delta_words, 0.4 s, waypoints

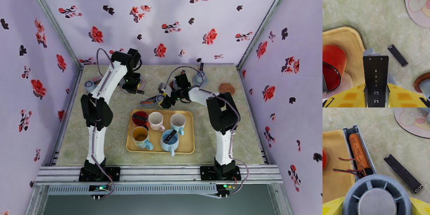R 7 878 574, -76 63 15, 23 4 97, 59. L -136 778 569, 10 99 7, 26 -10 96, 19. Camera 960, 1 86 51, 100 -1 0

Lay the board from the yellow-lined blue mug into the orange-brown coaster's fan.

R left 32 up 5 away 13 tipaway 4 cw 8 tipleft 4 close 41 L right 7 down 63 away 17 tipnear 6 ccw 11 close 19
